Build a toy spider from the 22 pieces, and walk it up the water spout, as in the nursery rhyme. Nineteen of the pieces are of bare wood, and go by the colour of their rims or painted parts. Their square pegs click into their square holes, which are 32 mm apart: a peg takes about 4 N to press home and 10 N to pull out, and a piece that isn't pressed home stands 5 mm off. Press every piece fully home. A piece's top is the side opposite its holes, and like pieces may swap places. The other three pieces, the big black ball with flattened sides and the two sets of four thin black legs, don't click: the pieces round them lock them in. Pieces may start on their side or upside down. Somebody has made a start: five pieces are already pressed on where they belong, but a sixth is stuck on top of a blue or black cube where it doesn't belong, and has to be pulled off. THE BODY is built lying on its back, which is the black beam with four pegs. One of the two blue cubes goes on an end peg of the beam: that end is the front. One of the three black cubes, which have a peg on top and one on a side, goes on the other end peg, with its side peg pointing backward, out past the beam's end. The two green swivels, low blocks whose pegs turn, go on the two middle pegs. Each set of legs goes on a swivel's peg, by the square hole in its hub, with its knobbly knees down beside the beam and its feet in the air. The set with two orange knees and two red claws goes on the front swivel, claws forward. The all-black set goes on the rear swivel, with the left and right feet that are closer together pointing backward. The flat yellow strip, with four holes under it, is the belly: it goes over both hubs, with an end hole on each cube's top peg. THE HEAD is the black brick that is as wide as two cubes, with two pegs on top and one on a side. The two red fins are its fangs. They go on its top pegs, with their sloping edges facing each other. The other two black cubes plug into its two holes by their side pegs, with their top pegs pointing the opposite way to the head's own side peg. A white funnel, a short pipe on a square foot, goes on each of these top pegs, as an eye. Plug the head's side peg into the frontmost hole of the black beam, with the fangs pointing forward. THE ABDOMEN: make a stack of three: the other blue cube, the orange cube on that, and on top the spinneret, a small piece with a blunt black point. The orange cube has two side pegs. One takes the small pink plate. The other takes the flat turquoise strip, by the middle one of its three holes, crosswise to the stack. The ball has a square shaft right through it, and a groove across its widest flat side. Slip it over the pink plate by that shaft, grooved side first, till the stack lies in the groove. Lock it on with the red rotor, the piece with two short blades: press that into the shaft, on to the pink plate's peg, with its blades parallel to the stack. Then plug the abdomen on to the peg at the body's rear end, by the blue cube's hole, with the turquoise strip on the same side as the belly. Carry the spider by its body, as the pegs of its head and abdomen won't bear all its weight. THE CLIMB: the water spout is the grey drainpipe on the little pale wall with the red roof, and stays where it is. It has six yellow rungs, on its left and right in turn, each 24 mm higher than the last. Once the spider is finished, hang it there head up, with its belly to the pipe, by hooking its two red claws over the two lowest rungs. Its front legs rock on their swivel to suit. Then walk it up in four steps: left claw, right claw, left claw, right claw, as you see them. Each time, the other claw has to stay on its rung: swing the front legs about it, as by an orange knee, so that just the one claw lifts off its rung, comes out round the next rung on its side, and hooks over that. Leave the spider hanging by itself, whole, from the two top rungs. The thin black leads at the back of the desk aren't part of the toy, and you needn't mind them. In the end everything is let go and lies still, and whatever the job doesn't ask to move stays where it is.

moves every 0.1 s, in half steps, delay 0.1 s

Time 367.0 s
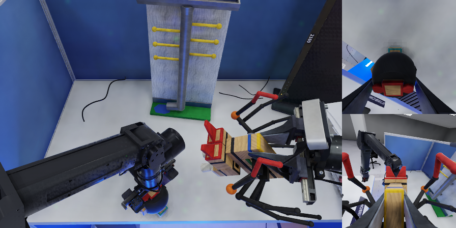C549 R536586309403514522521490597031 L490656316501600502574498567076

L514440493509530471490
L517444496512532468490
L518444494515534468490
L518442494516534469490
L518442494518534470490
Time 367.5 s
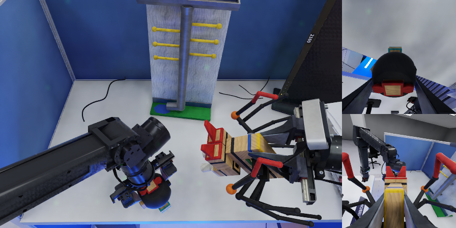C549 R536586309403514522521490597031 L491645315521597508584478550076

L518444494519534469490
L518444494522534469490
L518444494523534470490
L521446497526534470490
L523450498528534471490
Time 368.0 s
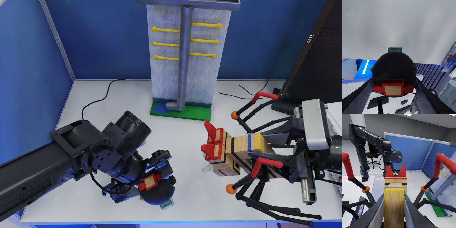C549 R536586309403514522521490597031 L493635313542590513586456524076

L526454501529534472490
L529456504530534471490
L530462508532532472490
L533464510533532471490
L535468514535532472490
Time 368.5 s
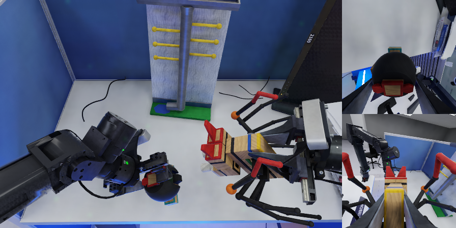C549 R536586309403514522521490597031 L496630313560578518580440495076

L535470514536532470490
R493498518493502499490 L534470516538532472490
R486498535487504497490 L535468514540532472490
R484494549485510495490 L532468512542530473490
R483492554483514496490 L528466511543530474490
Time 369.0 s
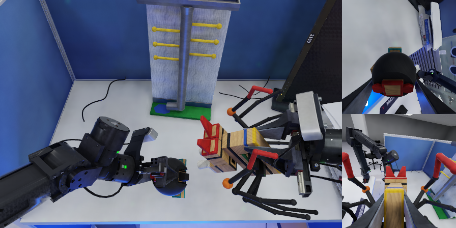C549 R533585312403515521520494598031 L500630316574564520567434465076

R480484554484516500490 L528464508545528473490
R477480557485516503490 L526464507545528473490
R474474557486518507490 L521462503546528474490
R474472557487520509490 L518460500548528475490
R473470553487520512490 L515460497549526477490
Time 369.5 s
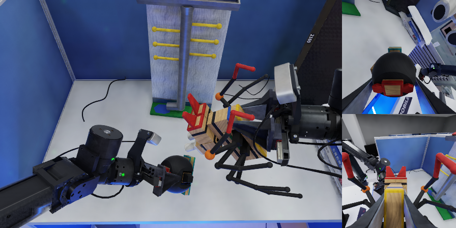C549 R527581323404514525527507596031 L503630318585548521550441437076

R471472555487520515490 L514458496549526477490
R471476549489520519490 L511458494549526477490
R471480546489520522490 L509458489551526478490
R473482540489518525490 L506460487550524479490
R476482537489518528490 L503458484552522479490
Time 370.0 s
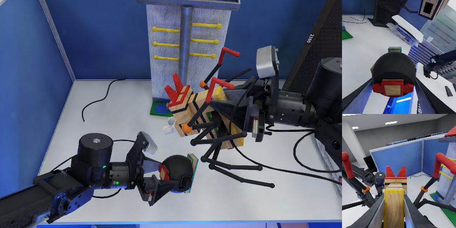C549 R518576330405505530531522593031 L503629317592533520533459415076

R477480530489516531490 L503458481552522479490
R478476526488514532490 L501460480554522480490
R481472518488514535490 L498460477553522482490
R484470515487514536490 L497460476553520482490
R488468508487510539490 L500460476555520482490
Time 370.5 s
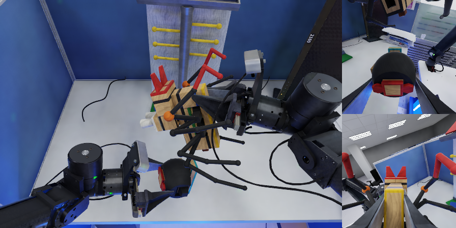C549 R510575331406487531523541588031 L501628313597517515517489402076

R490466505487508542490 L498462477555518482490
R501490496491510532490 L500462479554518483490
R511508494494514522490 L501464480551516486490
R514506502498516514490 L503468484539512489490
R515488513502518513490 L505470485539512489490
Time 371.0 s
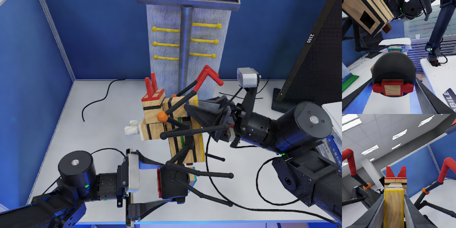C549 R507577326408476529514551585031 L501625309599506510509517402076

R514478520504518511490 L506470487545512488490
R513478522502518510490 L509468487551514486490
R513482522501516508490 L510466488553512485490
R513482522501516508490 L512466486553512485490
R513482522501516508490 L515466486554512483490
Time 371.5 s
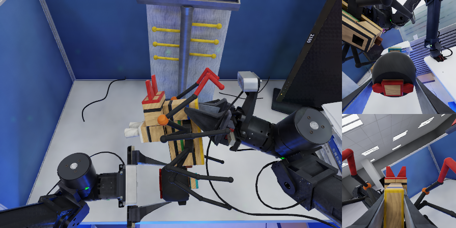C549 R508577325408474530514550585031 L502623308600498504505544411076

R513484519501514508490 L516468487554512483490
R509488513500510506490 L516466490553510485490
R505494507500506503490 L509468492539506489490
R502498504 L509472492537506487490
L512474492541506486490
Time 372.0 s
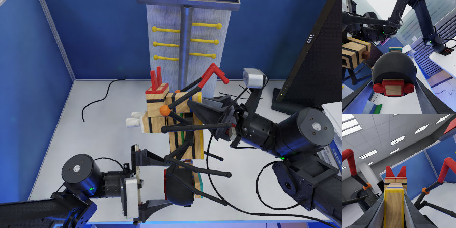C549 R509575328411471535517551585031 L505620307600491496504569427076

L511476491535506488490
L511474491539506486490
L512476489544506485490
L508478491535504488490
L504478493521502491490
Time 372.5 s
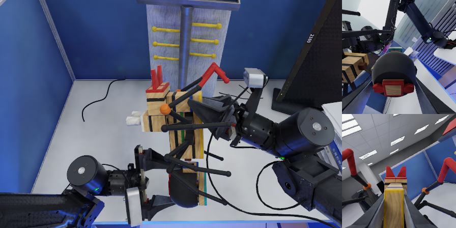C549 R509575328411471536517551584031 L508619306598485489507585447076

L501482496512502495490
L501484496510502495490
L500484497508502497490
L500484497507500495490
L500488497505500497490
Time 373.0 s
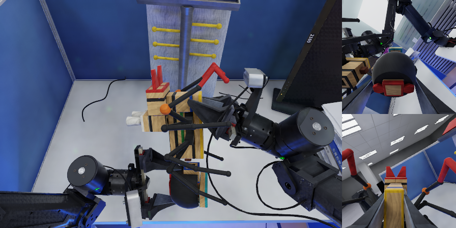C549 R509575328411471536517551584031 L508618306598485488507586450076

L500490497
L500494500
hold
hold
hold
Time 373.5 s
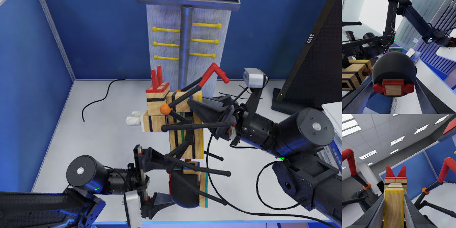C549 R509575328411471536517551584031 L508617306598484488508587452076

L496496505
L493494508
L491494508
L495498503
hold
hold
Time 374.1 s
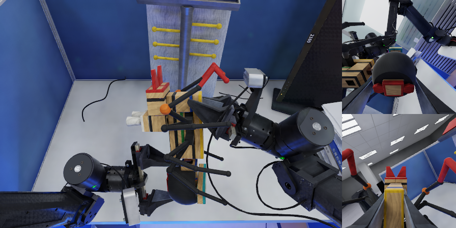C549 R509575328411471536517551584031 L507616307598484488509588453076

hold
L499500502
hold
hold
L499500502
hold
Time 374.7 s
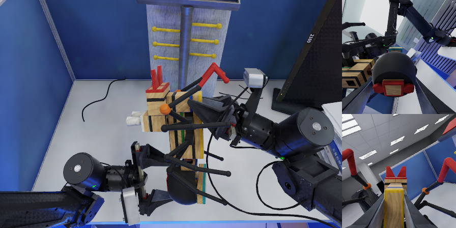C549 R509575328411471536517551584031 L507615307598484488509587452076

L499498502
hold
L500498503
hold
hold
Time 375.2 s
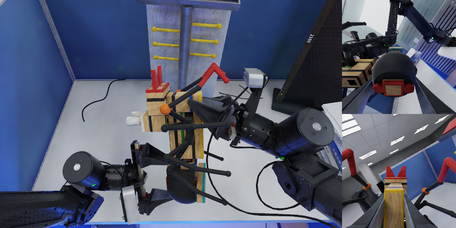C549 R509575328411471536517551584031 L506615307598484488508587452076

L499500502
hold
L500498500
L500496500
L500496503
L500496503
L499492504
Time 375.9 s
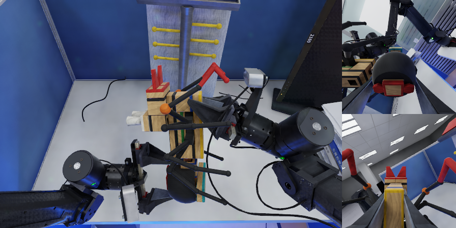C549 R509575328411471536518551584031 L506615307598484487508587451076

L499490507
L499490507
L499492504
L499492504
L499492504
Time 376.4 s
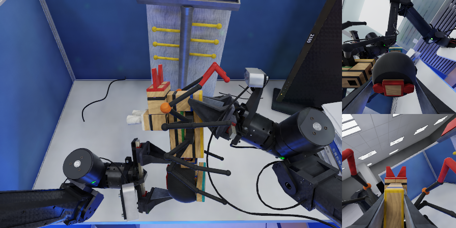C549 R509575328412471536518551584031 L506614307598485486507587451076

L499492504
L499492504
L499492504
L500492503
L502494504
R500504500 L500496506
R500504500 L500496506
R500504500 L500496506
R500504500 L500496503
R499504502 L500496503
R499504502 L500496503
R500504500
R500504500
R498504499
R498504499 L501502498
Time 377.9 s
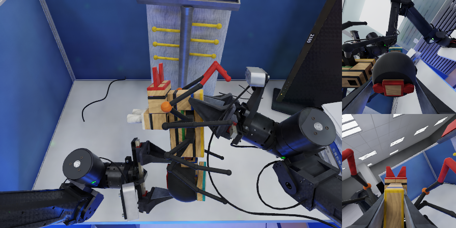C549 R510574328412470537518551584031 L507614308598484487507587451076

R498504499 L501508496
R498504499 L501508496
R498504499 L501514493
L501518490499502502490
L501518490
L499514492
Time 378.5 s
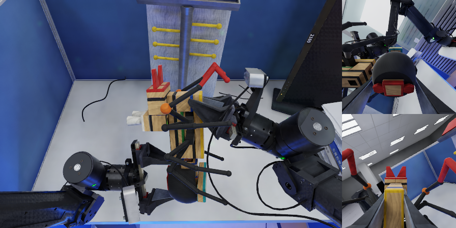C549 R509575328411471536517551584031 L507615307598483488509587452076

R502496501 L500512494
R500496503 L500512494
R502496501 L500512494
L500512494
L501512493
L501510493
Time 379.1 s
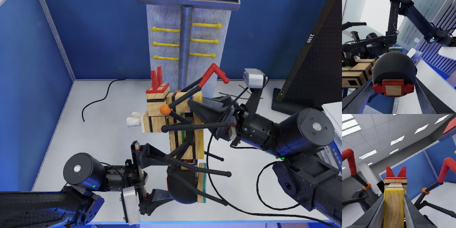C549 R509576328411471536517551584031 L507615307598483488509587452076

R502496501 L500510494
R502496501 L500508494
R503494503 L501508496
R503494503 L500506497
R503494503 L500506497
R503494503 L501504496
